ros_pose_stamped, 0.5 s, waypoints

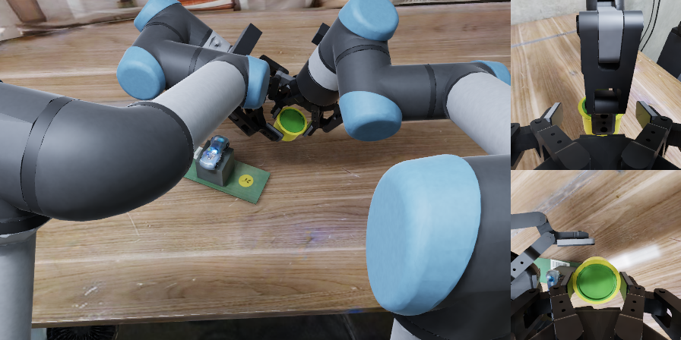R 585 -45 149, 16 31 -94, -43 -84 -34, 52. L 593 -36 146, -37 -75 -55, -89 45 0, 85. Camera -104 66 1009, 56 -4 -82, -7 -100 0
right_pose: {position: {x: 0.5853, y: -0.0454, z: 0.1493}, orientation: {x: -0.957, y: 0.230, z: -0.040, w: 0.170}}
right_gripper: {position: 0.0524}
left_pose: {position: {x: 0.5929, y: -0.0365, z: 0.1460}, orientation: {x: 0.461, y: -0.749, z: 0.252, w: 0.405}}
left_gripper: {position: 0.0848}

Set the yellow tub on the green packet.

right_pose: {position: {x: 0.5851, y: -0.0454, z: 0.1490}, orientation: {x: -0.958, y: 0.230, z: -0.040, w: 0.169}}
right_gripper: {position: 0.0128}
left_pose: {position: {x: 0.5915, y: -0.0369, z: 0.1434}, orientation: {x: 0.461, y: -0.748, z: 0.251, w: 0.406}}
left_gripper: {position: 0.0850}
